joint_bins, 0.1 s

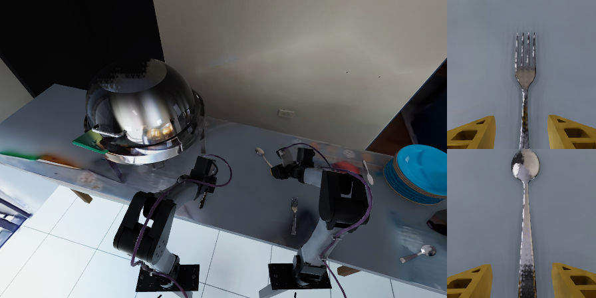R joints -8 105 53 1 -25 -24, 435 -222 43, 63 33 -70, 43 -90 -4, 40. L joints -20 89 45 -10 -3 -4, 353 108 60, 56 -16 -81, -27 -96 0, 36. Camera -115 68 850, 63 -3 -77, -2 -100 3

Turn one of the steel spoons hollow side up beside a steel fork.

128 133 126 135 129 129 111 128 128 128 128 128 128 99
